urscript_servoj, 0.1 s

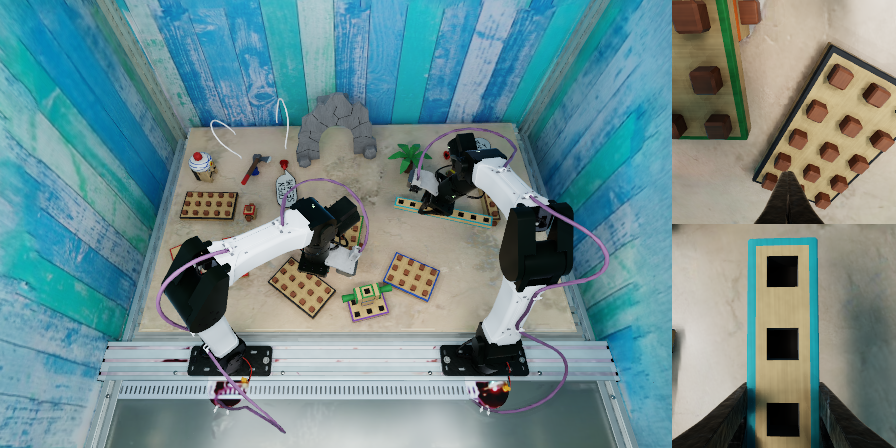R joints 7 107 83 -55 -25 -64, 379 -189 98, 11 45 -89, 95 -30 -3, 31. L joints -48 96 74 -68 -6 54, 212 95 96, 7 7 -99, -98 21 -5, 0. Camera -152 25 943, 49 2 -87, 0 -100 -2
servoj([0.1155, 1.8739, 1.4492, -0.9557, -0.4433, -1.1090]) # right
rq_move(167) # right
servoj([-0.8379, 1.6834, 1.2953, -1.1885, -0.1049, 0.9396]) # left
rq_move(255) # left

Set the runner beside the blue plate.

servoj([0.1482, 1.8645, 1.3716, -0.8656, -0.4860, -1.1725]) # right
rq_move(255) # right
